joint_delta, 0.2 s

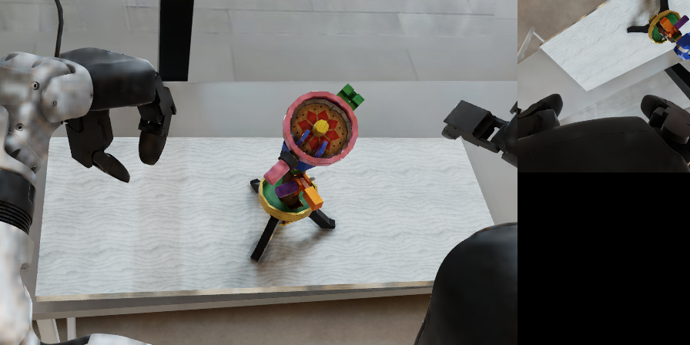R joints -64 -108 50 -36 -5 -6 -5, 266 -137 298, 43 2 -90, 40 89 21, 89, tips -28 45 125, -27 147 117, -53 60 56. L joints -81 92 -73 12 -30 -23 -44, 274 218 266, -26 -17 -95, 73 -68 -7, 22, tips 2 67 127, 1 96 130, 42 40 58. Camera -135 202 780, 61 -16 -78, -8 -99 14

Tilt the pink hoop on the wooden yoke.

R531469536547476441419506t500501500i500499500m500500500 L500500500500500500500505t500500500i500500500
